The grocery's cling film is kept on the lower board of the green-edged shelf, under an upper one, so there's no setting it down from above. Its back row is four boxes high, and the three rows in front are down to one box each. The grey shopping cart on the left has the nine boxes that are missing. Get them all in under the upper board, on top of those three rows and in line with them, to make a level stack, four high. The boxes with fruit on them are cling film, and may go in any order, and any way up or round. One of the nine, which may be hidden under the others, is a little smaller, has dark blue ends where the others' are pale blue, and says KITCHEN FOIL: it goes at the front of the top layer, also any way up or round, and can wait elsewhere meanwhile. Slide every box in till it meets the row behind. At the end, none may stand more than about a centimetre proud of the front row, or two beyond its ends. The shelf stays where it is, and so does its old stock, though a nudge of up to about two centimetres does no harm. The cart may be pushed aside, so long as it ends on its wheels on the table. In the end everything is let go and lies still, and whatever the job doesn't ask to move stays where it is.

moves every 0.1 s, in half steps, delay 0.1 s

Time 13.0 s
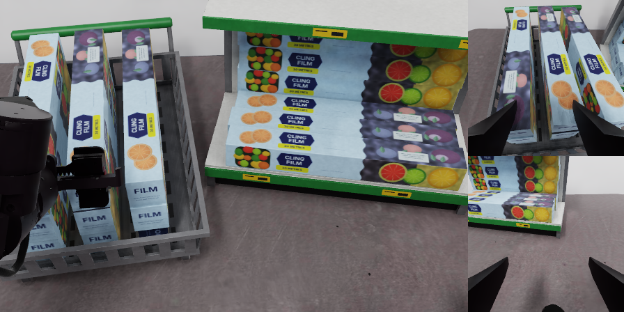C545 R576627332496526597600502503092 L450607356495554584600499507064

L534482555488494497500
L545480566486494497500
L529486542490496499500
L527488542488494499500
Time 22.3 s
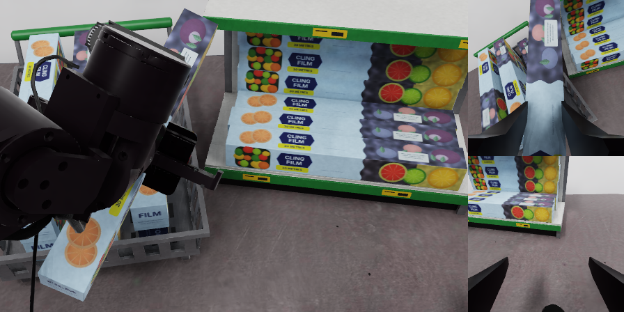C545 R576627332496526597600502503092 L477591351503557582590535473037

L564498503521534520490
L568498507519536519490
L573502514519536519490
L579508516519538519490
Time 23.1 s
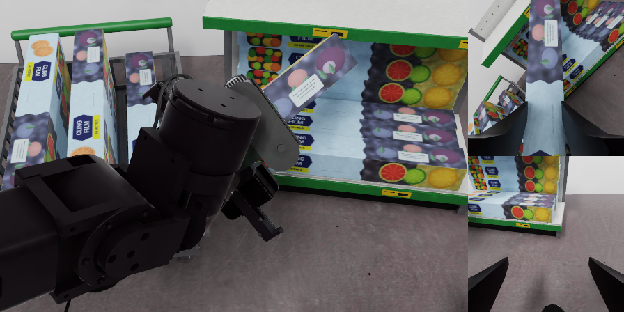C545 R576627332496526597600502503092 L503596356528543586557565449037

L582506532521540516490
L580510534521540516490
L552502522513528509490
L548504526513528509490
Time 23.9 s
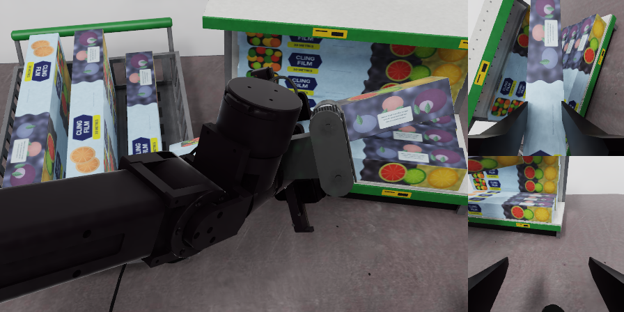C545 R576627332496526597600502503092 L525605368553538576519582446037

L536502521511526507490
L534502521512526505490
L533510521511526507490
L525510514508520505490
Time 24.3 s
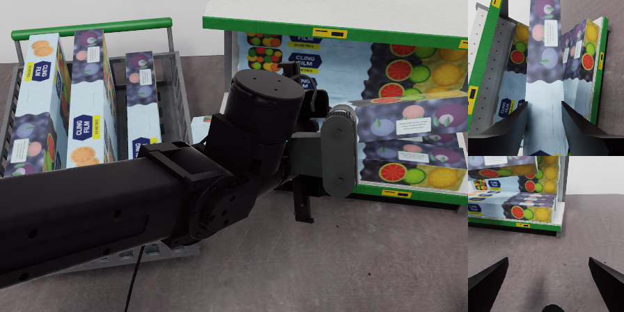C545 R576627332496526597600502503092 L529607372561537571507586450037

L523504510508518503490
L523500510508518503490
L521502512508518503490
L519504510506518502490
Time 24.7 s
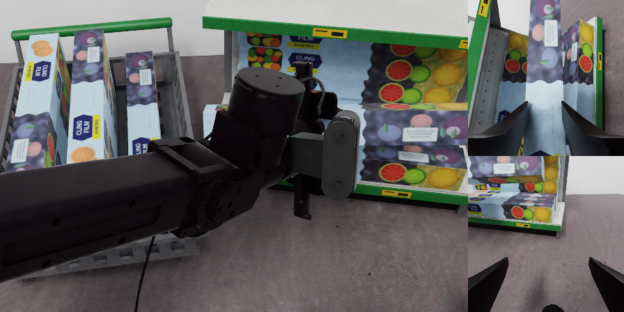C545 R576627332496526597600502503092 L532608373564536568501588453037

L517506507506516502490
L519506508506516504490
L516504505504514502490
L510502501500510500490
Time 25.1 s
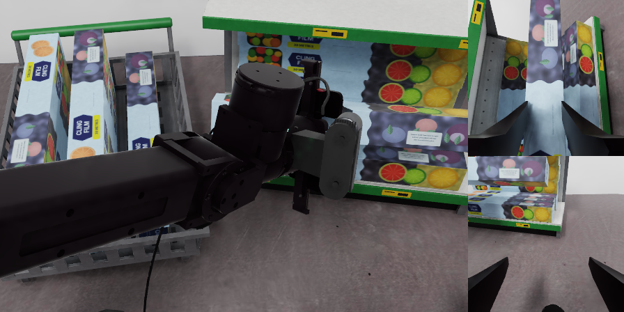C545 R576627332496526597600502503092 L534609375568536564495590456037

L508500499498506498490
L508500499498506498490
L508500499500506498490
L508502499500506498490
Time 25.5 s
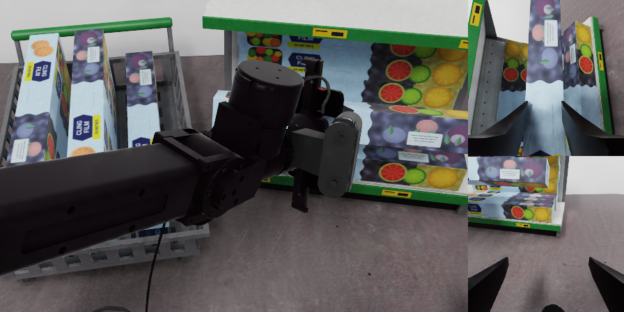C545 R576627332496526597600502503092 L534609375569536563493590456037

L506500500
L504498502
L502496502
hold
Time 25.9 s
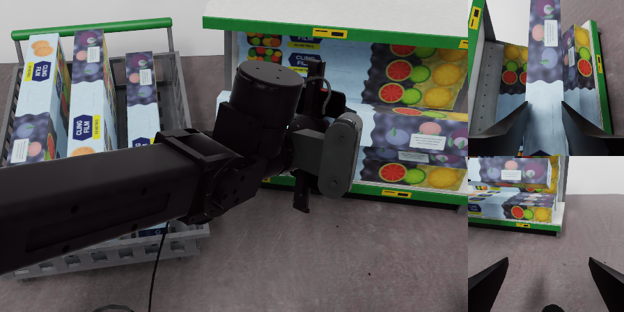C545 R576627332496526597600502503092 L535609375570536562493590456037

hold
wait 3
L503526510
L506552521500498500490
L505556518
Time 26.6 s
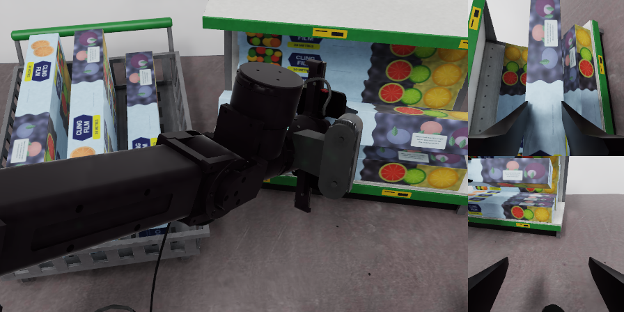C545 R576627332496526597600502503092 L536611377570535562494590457037

L504536526
L505512537
L503506538
L502508530
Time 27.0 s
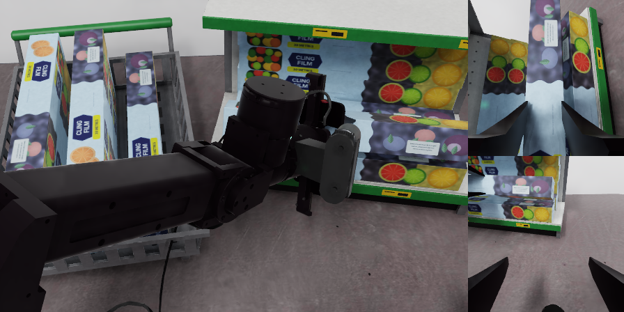C545 R576627332496526597600502503092 L537617383570534563495590457037

L502512520
L503512514
L503512512
L502510506
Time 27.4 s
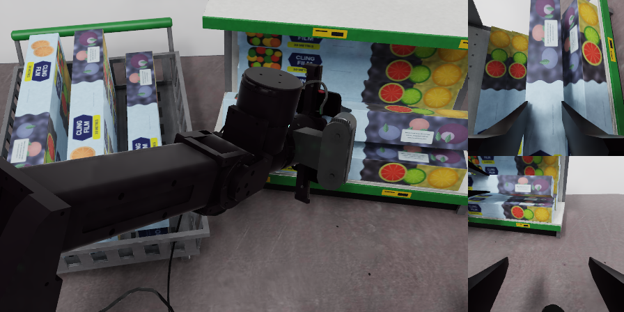C545 R576627332496526597600502503092 L537618387570534563495590457037

L502512506
L501514508
L499516510
L500514506
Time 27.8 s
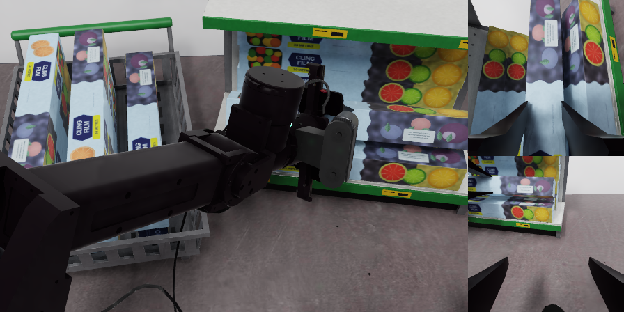C545 R576627332496526597600502503092 L538620389570534563494590457037

L500508502
L500506498
L500506496
L500506498
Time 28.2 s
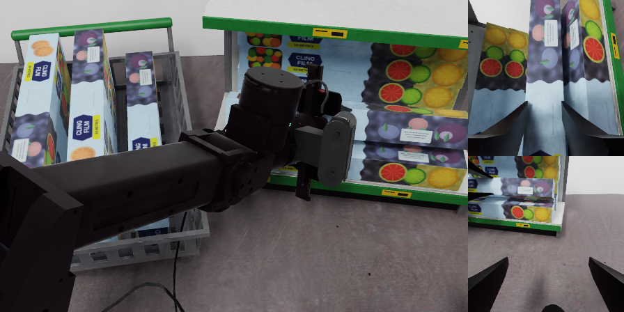C545 R576627332496526597600502503092 L538620390570535563494590457037

L500506498
L500506498
L500504498
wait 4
L500500500500498500514
L500498500500498500514
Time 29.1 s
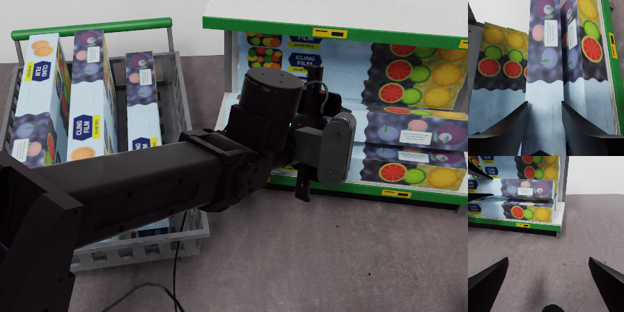C545 R576627332496526597600502503092 L537621389570535562494590456038

L498496500500498500512
hold
L497498492
L495498486
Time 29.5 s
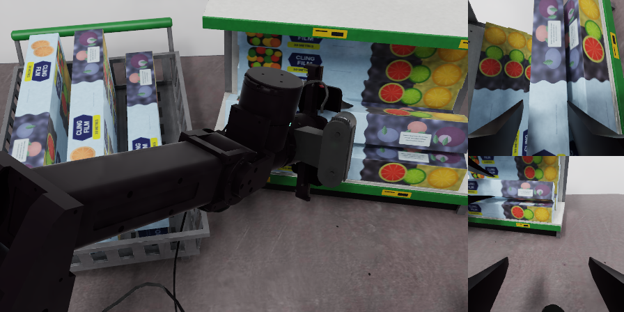C545 R576627332496526597600502503092 L537621389569535563494590456049

L496498480
L498498476
L491496463
L484496453
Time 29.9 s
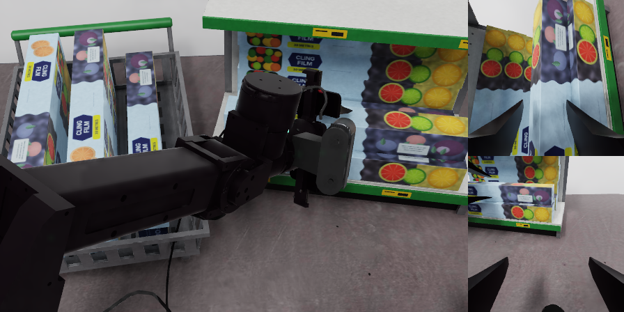C545 R576627332496526597600502503092 L536620386569535563494590457049

L461490455492488495500
L441486463487478489500
L451488480487480491500
L449488490485476489500
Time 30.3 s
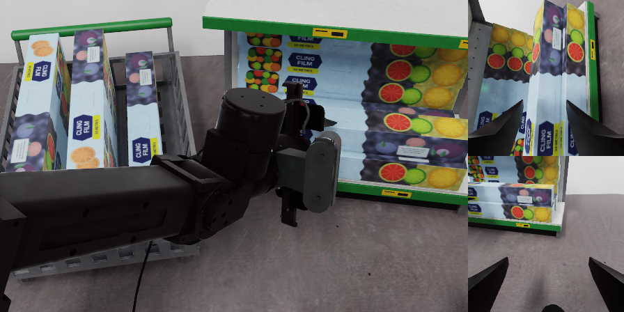C545 R576627332496526597600502503092 L530617378566535566500588453049

L433492491481470486500
L446496496485476489500
L444492502485474487500
L434494499479470484500
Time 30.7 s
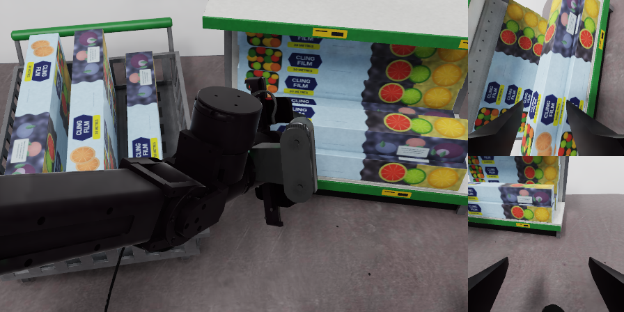C545 R576627332496526597600502503092 L520615377559536572514584448049

L424488498475464482500
L420488502475462482500
L422496502475462484500
L422498502473462484500
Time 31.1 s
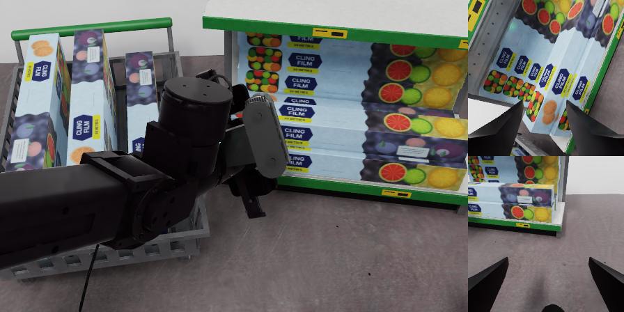C545 R576627332496526597600502503092 L507611377548539579534575443049

L422496502475462482500
L422494500475462482500
L424496500475462482500
L426496502473462482500
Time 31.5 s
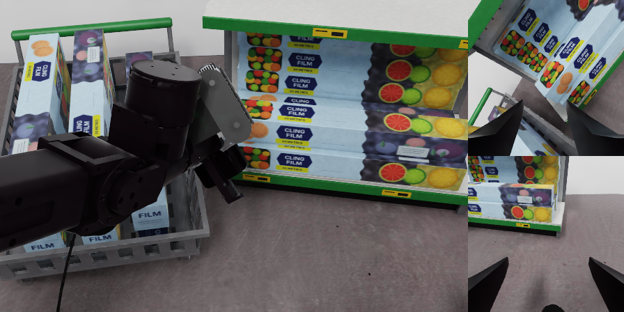C545 R576627332496526597600502503092 L494609378534545583555562444049

L428490502475462482500
L430490501477462482500
L432492501477462482500
L434492501475462482500
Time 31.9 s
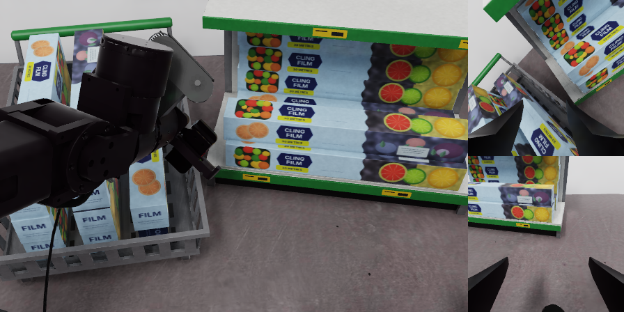C545 R576627332496526597600502503092 L480606380519554582575545452049

L436492499475462482500
L438496497475462482500
L442502498475462482500
L444504498475462482500
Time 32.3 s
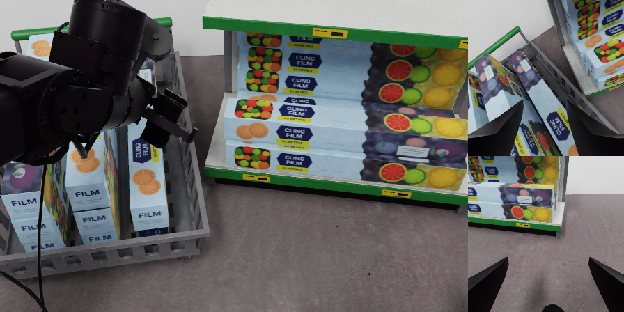C545 R576627332496526597600502503092 L470603381510562578588531464049

L448504496475462484500
L450502496475462484500
L466508493481474490500
L471508492481474490500
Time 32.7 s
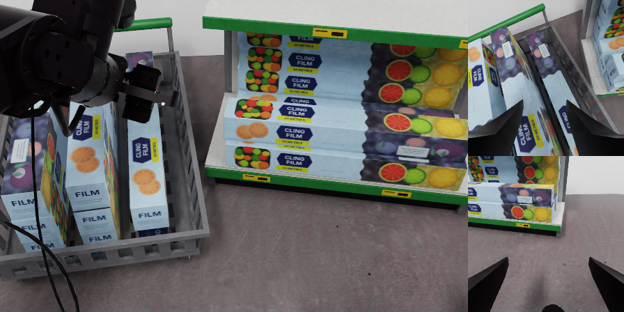C545 R576627332496526597600502503092 L461602382500571570597516483049

L470506494481472490500
L477506492485476493500
L475508492483476493500
L477506492483478493500
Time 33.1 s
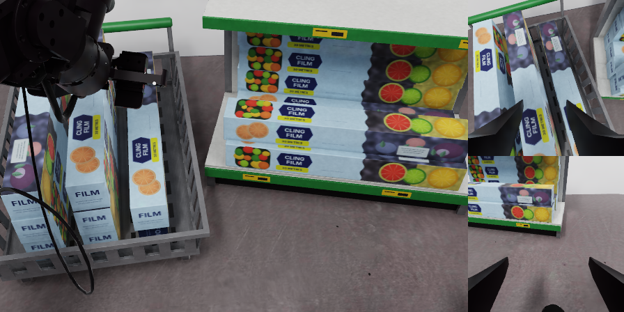C545 R576627332496526597600502503092 L458601382497576564599509494049

L475506492483476491500
L483508491486484495500
L485508489486482495500
L485508491485478493500
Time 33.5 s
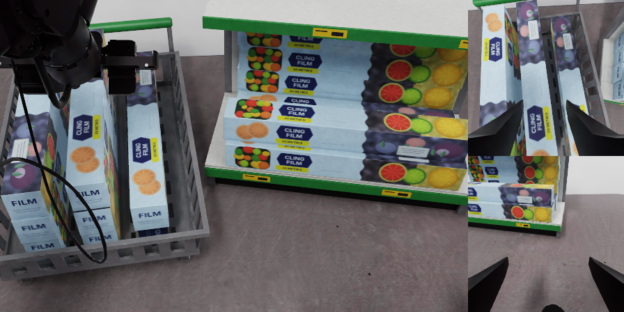C545 R576627332496526597600502503092 L456601382494581558600503506049

L481506490483476491500
L483510489484484495500
L489510489490492499500
L495508490494498502500
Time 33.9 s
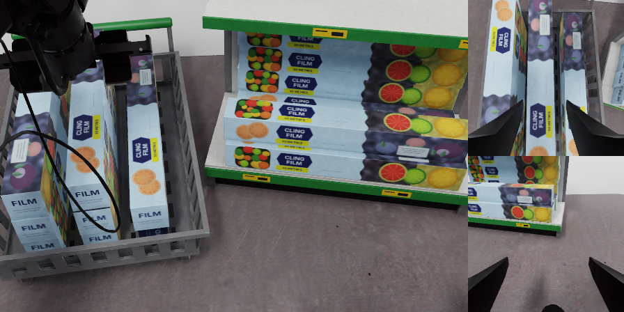C545 R576627332496526597600502503092 L454601382493585552599498517049

L497506492
L496506494
L494506494
L496506496
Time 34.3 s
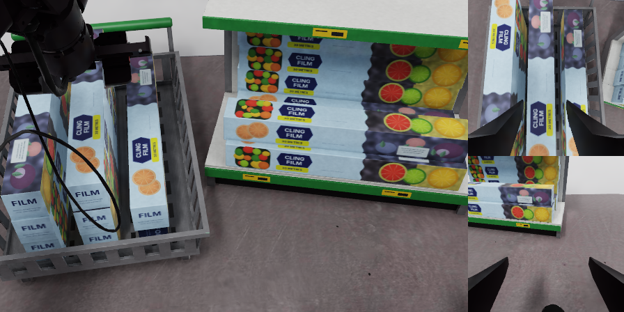C545 R576627332496526597600502503092 L454601382493586551599498517049

L496504498
L496502498
L498502498
hold
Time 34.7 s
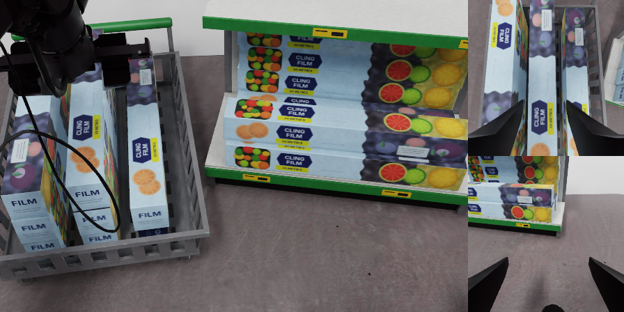C545 R576627332496526597600502503092 L453601381492586551599499517049

hold
hold
hold
L495520518500500500514
L491536533500500500514
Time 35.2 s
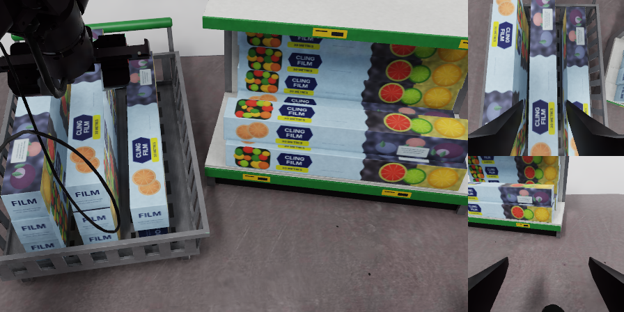C545 R576627332496526597600502503092 L453602382492586550599500517055

L491540539500500500509
L496524526
L500514522
L502512522
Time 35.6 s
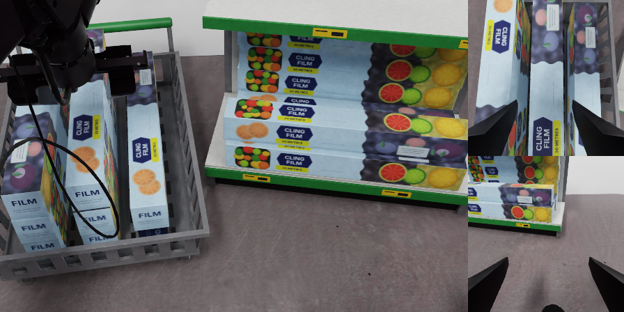C545 R576627332496526597600502503092 L451609386490586549598501518063

L500516524
L500512520
L501506518
L501506516
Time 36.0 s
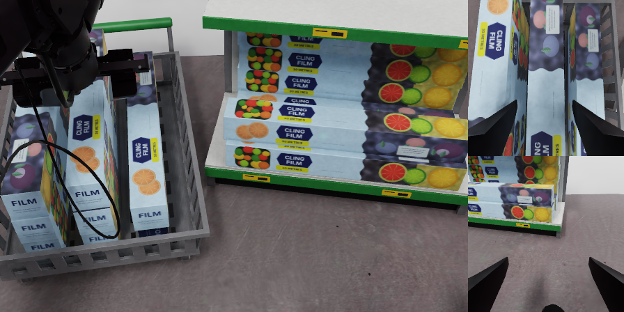C545 R576627332496526597600502503092 L450612390490587549598501518063

L501506516
L501508516
L501506514
L503500510
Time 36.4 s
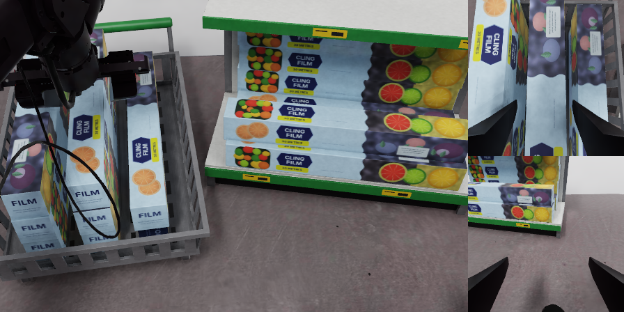C545 R576627332496526597600502503092 L450614391490587549598501518063

L504496506
L504496504
L504496504
L504496504
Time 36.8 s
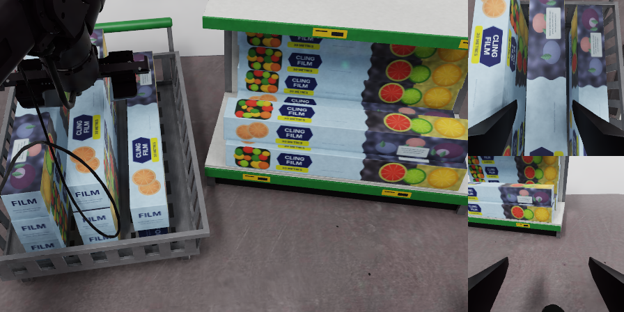C545 R576627332496526597600502503092 L450614392490586549598500518063

L502498502
hold
hold
hold
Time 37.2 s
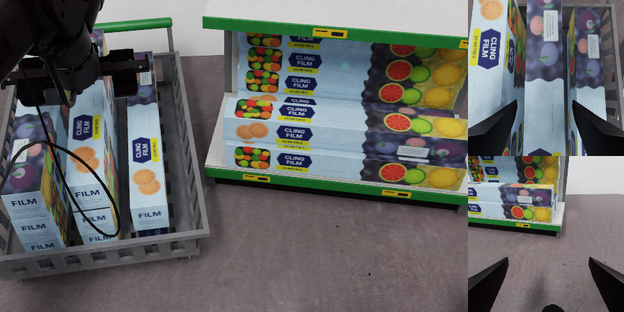C545 R576627332496526597600502503092 L450614392491586550598500517063

L500500500500500500460
L500500500500500500460
L500500500500500500460
L500500500500500500462
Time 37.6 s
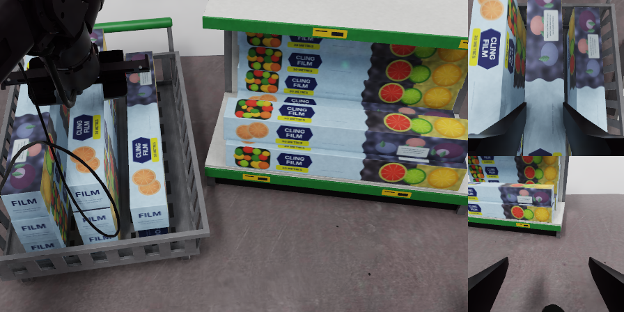C545 R576627332496526597600502503092 L450614392491586550598500517037

L500500500500500500464
L500500500500500500464
L500500500500500500464
L500498500
L500496500
L500486498
L500478498
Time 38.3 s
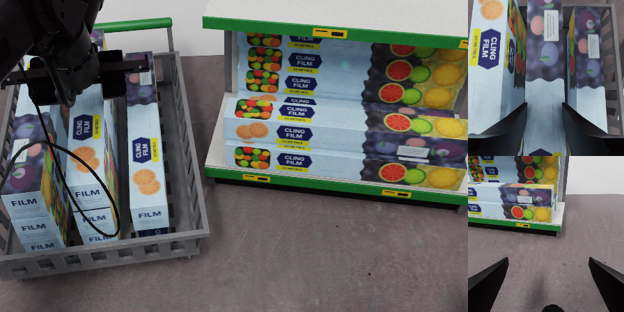C545 R576627332496526597600502503092 L450614392492586550599500517037

L503460482
L507446466
L505440460
L509436465
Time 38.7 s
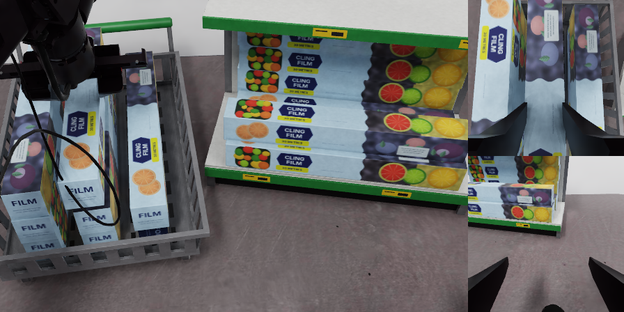C545 R576627332496526597600502503092 L451607387492587548599500516037

L504452476506498500490
L499466482
L497476492
L496482496
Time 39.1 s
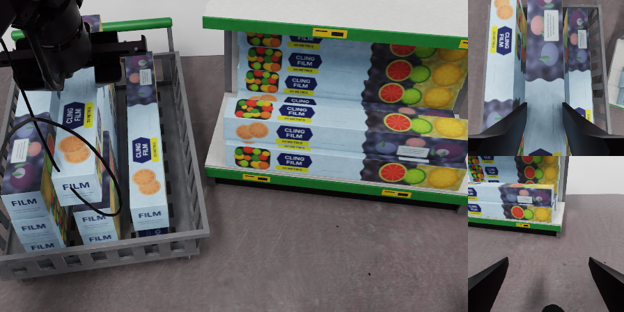C545 R576627332496526597600502503092 L452602384492587548599500516037

L498484500
L498484502
L498486502
L498486502
L498488500
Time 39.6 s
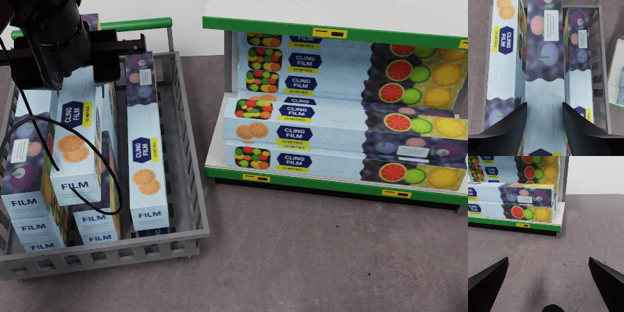C545 R576627332496526597600502503092 L452602384492587549599500517037

L500490500
L500494502
hold
hold
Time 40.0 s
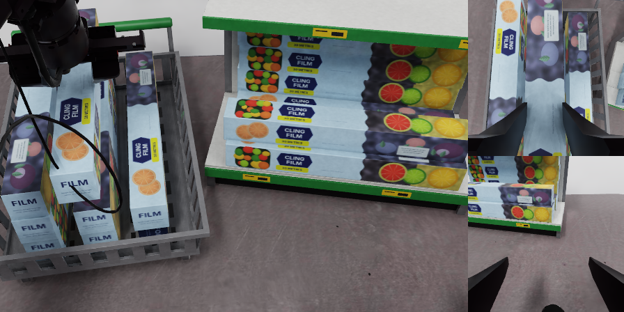C545 R576627332496526597600502503092 L451600384491586550599500517037

hold
hold
L511488485509510509490
L523474468519520517490
L535458461527528520490
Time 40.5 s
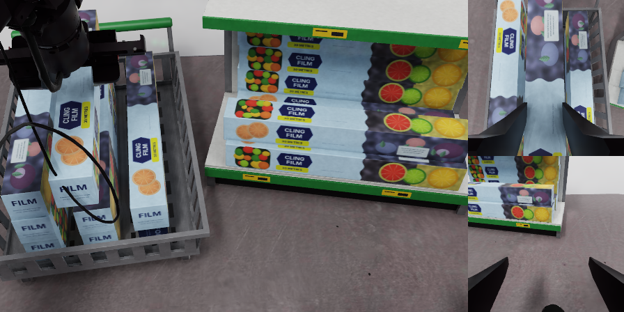C545 R576627332496526597600502503092 L452600381490585552599503515037

L537452467531530520490
L533460468530528524490
L531464466528528526490
L537464467528530524490
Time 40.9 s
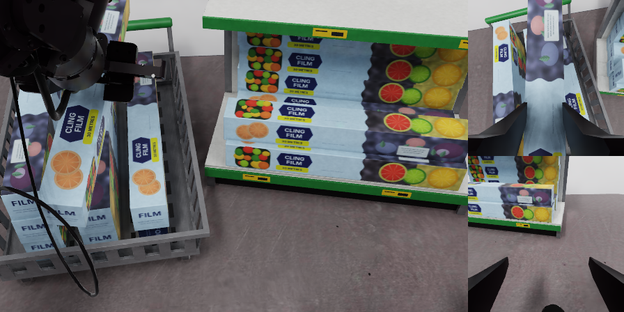C545 R576627332496526597600502503092 L460592373490572569598517496037

L539466469528530524490
L540470471528530524490
L542472473528530524490
L546474475528530524490
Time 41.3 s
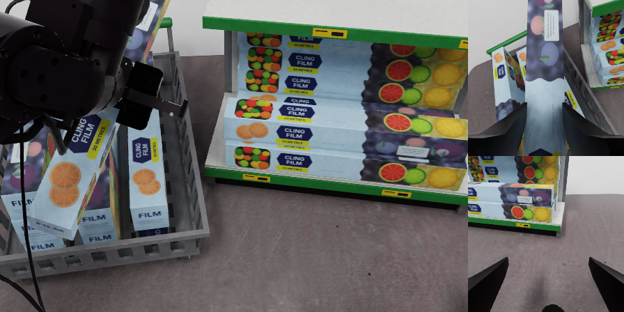C545 R576627332496526597600502503092 L468588366496558581592533481037

L548478478528530524490
L554486480526530524490
L557490484526530524490
L561496489526530524490
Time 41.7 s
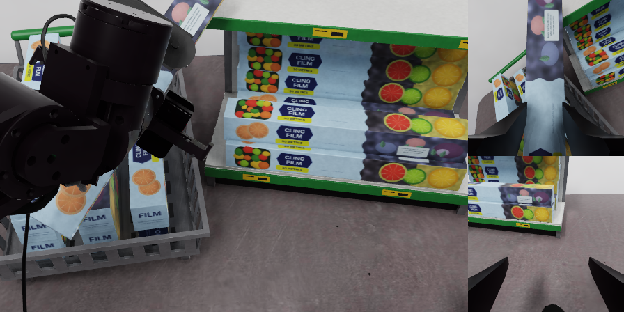C545 R576627332496526597600502503092 L476586362503547588583549471037

L563500491526530526490
L565502493526530526490
L567504495526532524490
L570512497524532524490
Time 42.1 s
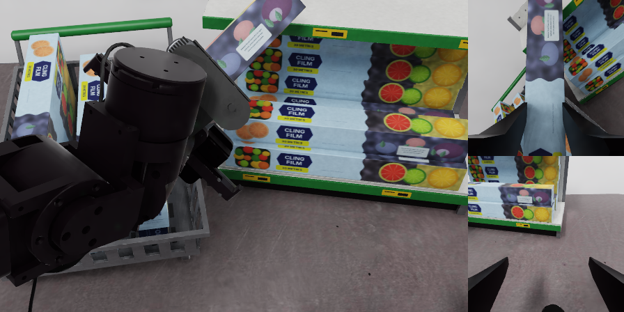C545 R576627332496526597600502503092 L489588360515533593565568465037

L574518498524532526490
L578520498524534526490
L578522500524534526490
L578526502524534524490
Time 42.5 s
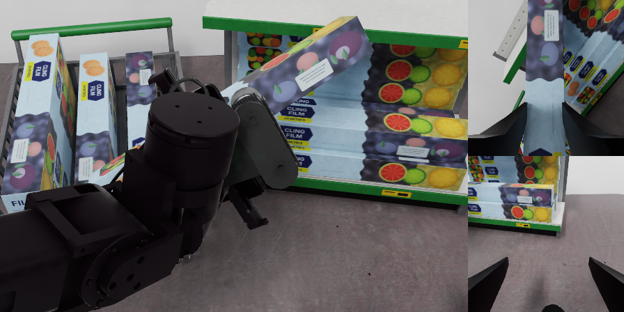C545 R576627332496526597600502503092 L502593360528525593545582464037

L578530502524534524490
L550516500517524515490
L548518500517522515490
L558524502519526517490
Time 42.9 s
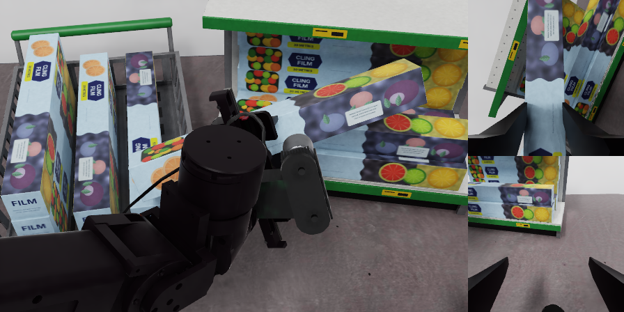C545 R576627332496526597600502503092 L512598361539520590529590468037

L552526500515522515490
L552528502515524513490
L556526508521524514490
L552526506519524512490
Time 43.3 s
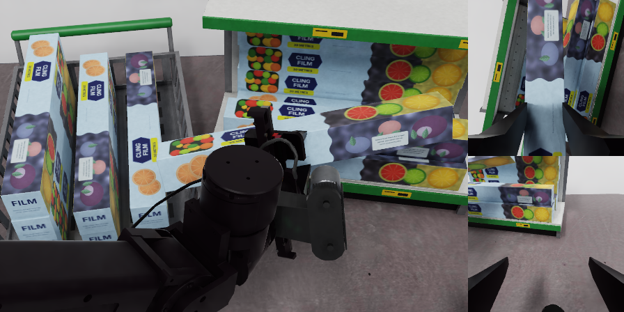C545 R576627332496526597600502503092 L520605361547518586516595472037

L547532510519522512490
L551532518521524512490
L547534520521524512490
L537530535521518510490
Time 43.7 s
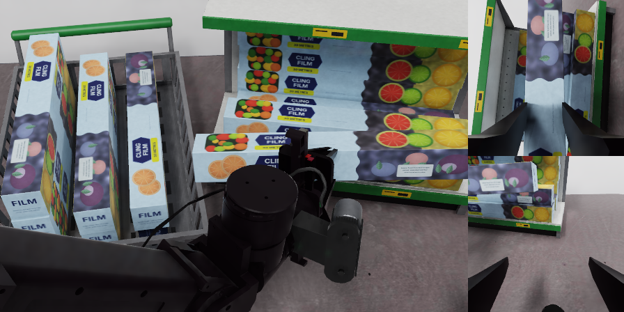C545 R576627332496526597600502503092 L529614364557515581503598480037

L532520553524514504490
L530518558524512502490
L521510564518508499490
L519500562512506499490
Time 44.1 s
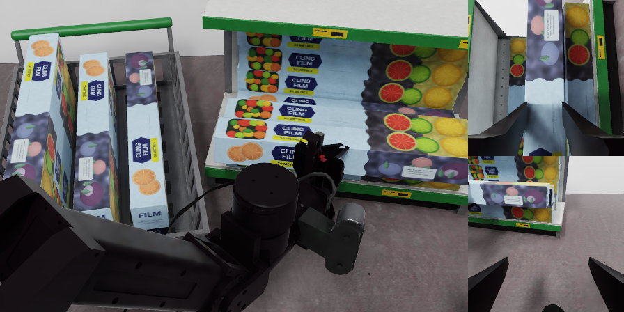C545 R576627332496526597600502503092 L535621376561507579498600493037

L513494545506506498490
L509498539
L509502537496504500490
L509504535494504502490
